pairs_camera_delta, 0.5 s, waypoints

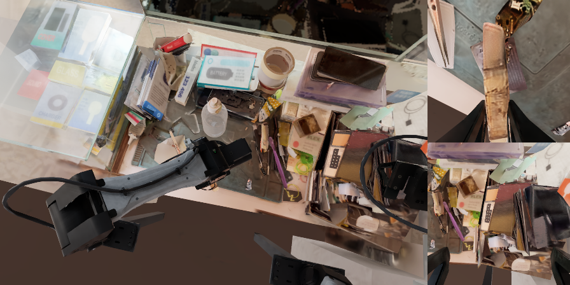R 372 59 442, 12 -26 96, 98 17 -7, 98. L -17 98 715, -4 24 97, 90 -41 14, 23. Camera 776, 0 -25 -97

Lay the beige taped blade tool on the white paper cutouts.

R: position x=+0 y=+0 z=+0 | L: position x=-115 y=-65 z=+6 rotation rx=+2.9 ry=+2.4 rz=+1.4 grip=-15
